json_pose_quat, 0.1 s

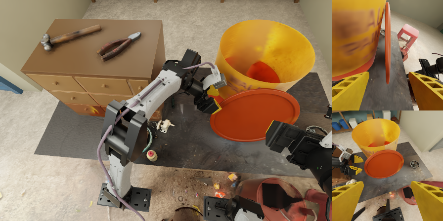R 190 -263 441, 75 -21 -62, -27 -96 0, 94. L 374 -126 255, -16 -85 -50, -96 0 30, 80. Camera 57 4 784, 44 10 -89, 11 -99 -6
{"right": {"position": [0.190, -0.263, 0.441], "rotation": [0.057, 0.893, -0.122, 0.430], "gripper": 0.094}, "left": {"position": [0.374, -0.126, 0.255], "rotation": [0.436, 0.660, -0.559, 0.250], "gripper": 0.080}}

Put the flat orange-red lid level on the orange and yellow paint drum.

{"left": {"position": [0.374, -0.146, 0.245], "rotation": [0.436, 0.658, -0.561, 0.250], "gripper": 0.075}}
